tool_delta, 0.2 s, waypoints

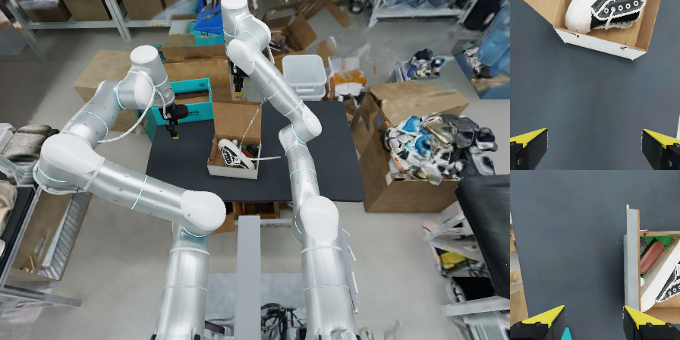R -97 914 1046, -1 100 1, -15 1 -99, 50. L -409 996 857, 0 100 0, 12 0 -99, 85. Camera 1266, -2 85 53, 100 2 0

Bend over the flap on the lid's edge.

R500497501500501499499 L500500500500500500501
